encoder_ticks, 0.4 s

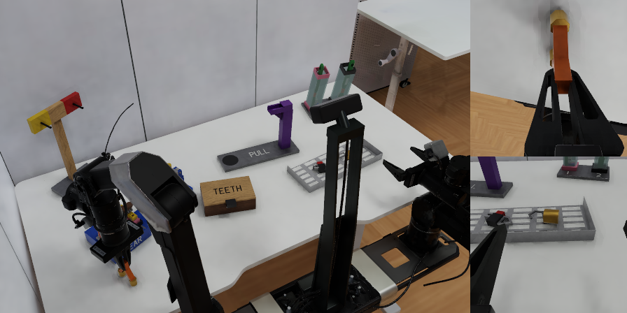R joints 1 2 0 -1 2 0, 126 -322 113, 100 3 -3, 3 -100 0, 97. L joints 27 97 -68 64 -1 5, 193 420 62, -10 -3 -99, 36 -93 -1, 12. Camera -504 504 922, 68 -36 -65, -48 -88 -1
2055,2066,2043,2039,2069,2046,97,2351,3155,1272,2779,2036,2102,12

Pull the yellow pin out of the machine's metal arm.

2055,2066,2043,2039,2069,2046,97,2349,3158,1278,2778,2037,2095,34
